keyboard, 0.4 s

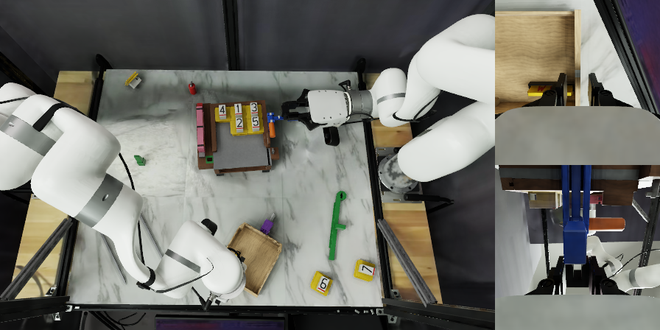R 110 815 447, -100 1 -8, 8 1 -100, 24. L -44 928 1, 0 100 -1, -51 -1 -86, 26. Camera 991, 0 94 33, 100 0 0

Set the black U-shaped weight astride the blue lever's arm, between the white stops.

R> f9 x24
